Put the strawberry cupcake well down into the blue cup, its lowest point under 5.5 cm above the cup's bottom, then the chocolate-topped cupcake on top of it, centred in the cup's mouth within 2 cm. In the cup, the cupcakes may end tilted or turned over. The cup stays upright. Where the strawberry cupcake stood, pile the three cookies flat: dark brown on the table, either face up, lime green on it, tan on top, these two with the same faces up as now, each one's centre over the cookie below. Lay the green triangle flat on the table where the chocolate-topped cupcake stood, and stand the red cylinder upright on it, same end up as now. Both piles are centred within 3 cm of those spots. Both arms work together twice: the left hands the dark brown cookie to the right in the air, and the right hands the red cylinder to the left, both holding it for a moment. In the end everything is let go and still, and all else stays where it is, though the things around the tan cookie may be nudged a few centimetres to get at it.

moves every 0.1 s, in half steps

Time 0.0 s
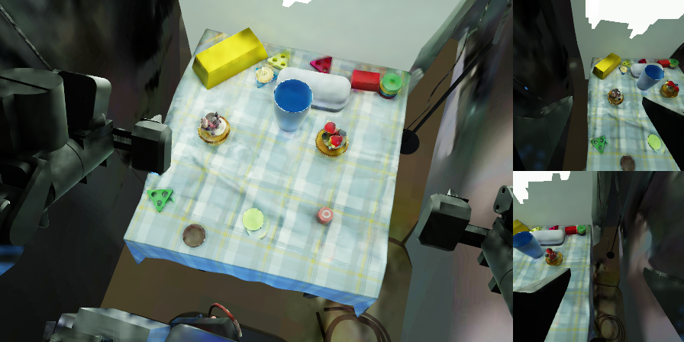C570 R576623282521564574596499474087 L454620316522561576596497474086

R489514512500496500500 L505518490498502501500
R477530525500492500500 L508536478496504501500
R458554546500484500500 L515564463491510503494
R446568558501480502500 L520584453489512504494
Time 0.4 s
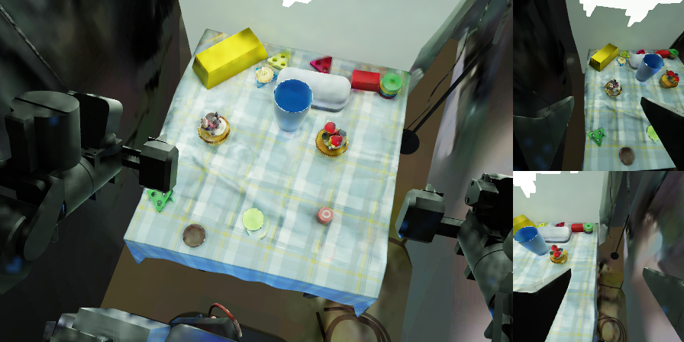C570 R571630288515564575598499481086 L456630311525565572595497470080

R440578565499480503500 L524598446487516506493
R438580567501480502500 L525598443487516506500
R437580570501480502500 L524602441487518506493
R437580570500482500500 L523602442487518506500
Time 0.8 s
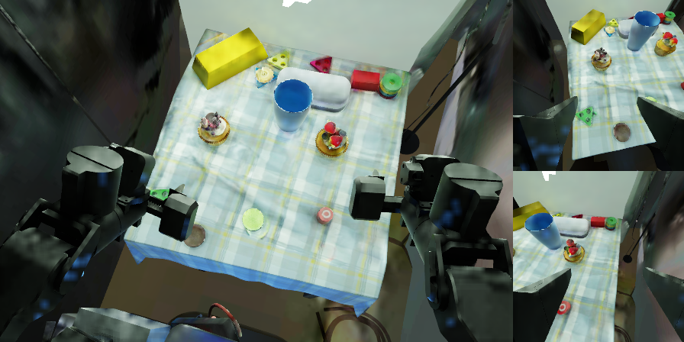C570 R558647301504565576600500495086 L461650299530572562591498459071

R436578568500484500500 L523600442487520506493
R436580568501484502500 L523602444488520508500
R441576564501486502500 L524596446490520508494
R445572561498488501500 L523590448490520508500
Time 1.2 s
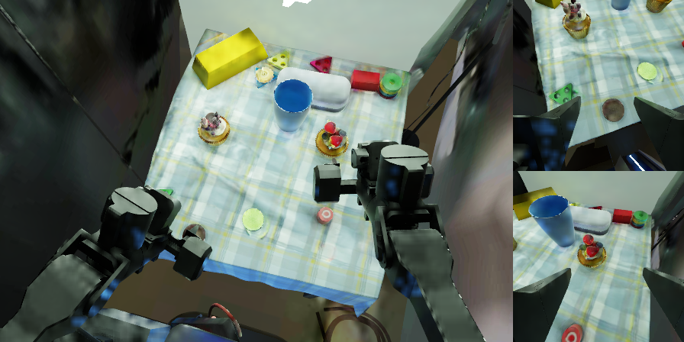C570 R546663314495565576600500506086 L466670288534579551585498447063

R458550546500490500500 L515564463493514504500
R473534532501494502500 L511542475497510503500
R489516516 L505518490
R494504506 L501506497
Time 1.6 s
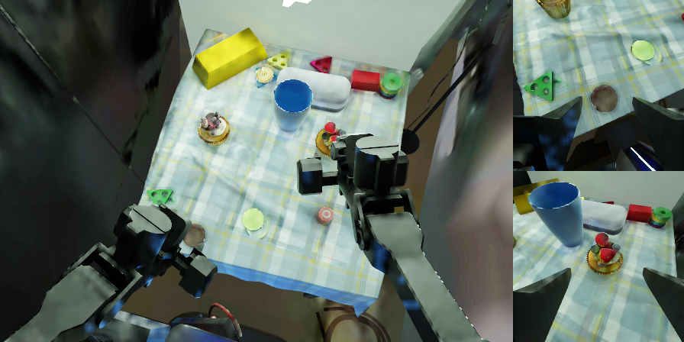C570 R541669319492565575600501510086 L468677283535581547581498442062

hold
hold
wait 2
R500512519 L501512504
R499526536 L504530507
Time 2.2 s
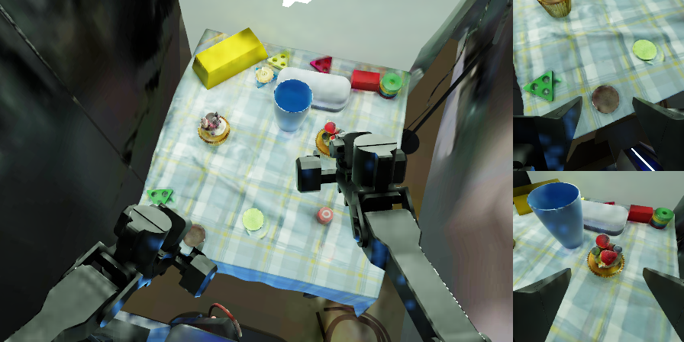C570 R541671322492565576600501509086 L467679284535581547581498442062

R498538549 L505540509
R496542556 L506542511501500502500
R496532546 L505532509
R495522529 L504522507
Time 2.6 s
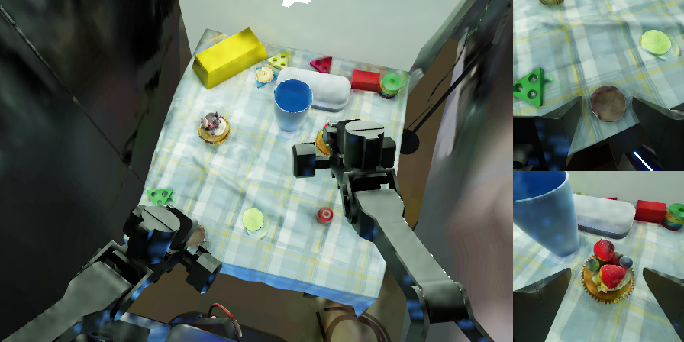C570 R540678331492565575600501509086 L469686286535581548581499442062

R498510513502500499460 L501512502500498500467
R499506504502500499460 L498506501500498500467
R500500500500500500467 L497504499498500501481
R500502500500500500486 L498502501499500503492
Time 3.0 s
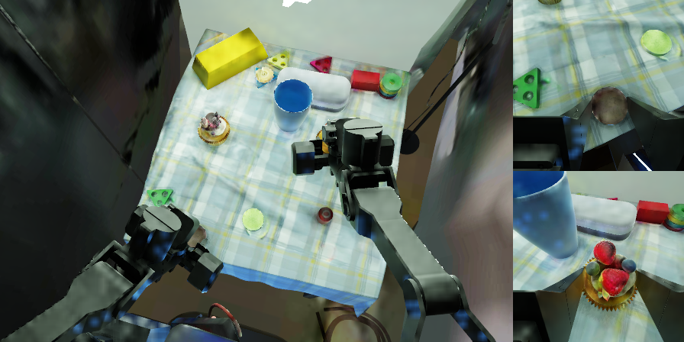C570 R540679332492565576600501509052 L469686286536580548581499442038

R500500500500500500487 L498504501499500503492
R500502500499500498487 L497504499498500501492
R498500501500500500487 L497502499
L497504499
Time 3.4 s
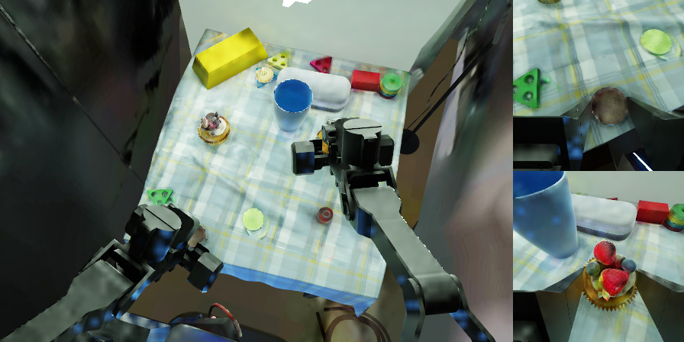C570 R540679332492565576600501509052 L469686286536581547581498441038

L497504499
L497504499
L497504499
L497504499
L497504499
hold
L497504499
L497504499
L497504499
L497502499
L497504499
L497504499
L497504499
hold
L497504499
L497504499
R497478499 L498486501
R498456501 L498470501
R495418504500498500490 L506438504494500500490
R493396504 L508422506489500498490
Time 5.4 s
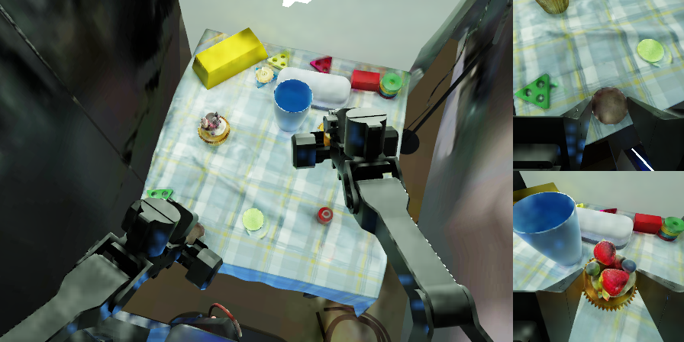C570 R539669333492565576600501510052 L469679286535582545581498442038

R489382504 L518406509477500495490
R487378504502496499490 L522402509470502493490
R462400525502492499490 L527396510465504491490
R435422545502488499490 L526400508465502491490
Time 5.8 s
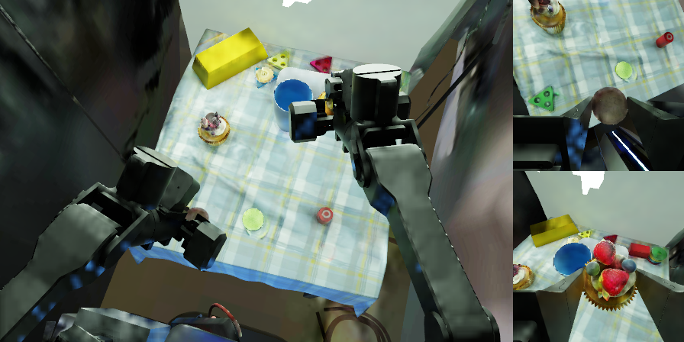C570 R534647337489564576599501513052 L474659289539588527580481443038

R419470555500486500490 L523408507469502489490
R422508556500486500490 L522418508472500491490
R443524543500490500490 L515440508478500492490
R459520529500494500490 L511458502485500494490
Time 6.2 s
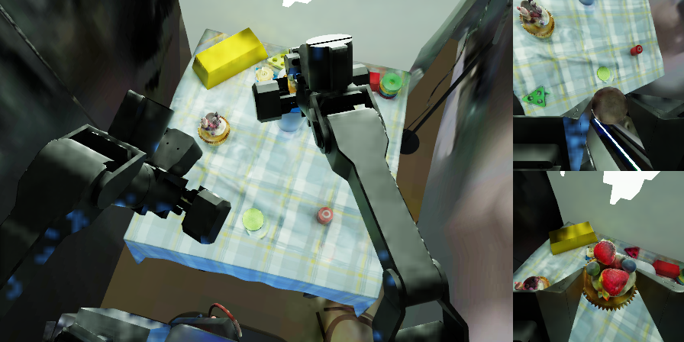C570 R520649346483565574598501521052 L478645290544589511579467448038

R479510513 L504482501493500498490
R494502506 L502494499
R503496501
hold
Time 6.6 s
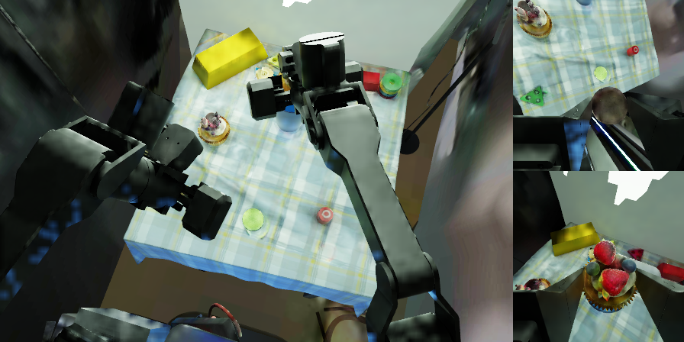C570 R518649348483565574598501522052 L478644290545589509578466448038

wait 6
R501518502
R501536502
R498546501
R501544502
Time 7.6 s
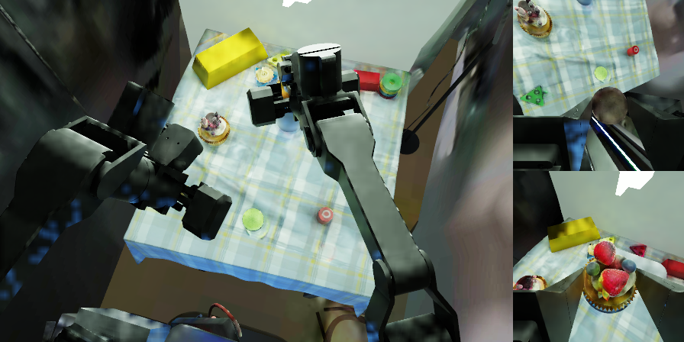C570 R518656348483565574598501522052 L478644290545589509579466449038

R499532503
R501526502
R500514500500498500514
R500504500500498500512
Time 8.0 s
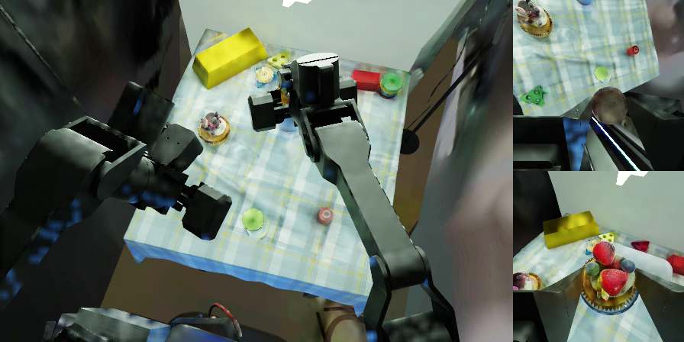C570 R519660348482565574598501522061 L478644290545589509579466449038

R500502500500500500509
hold
hold
hold
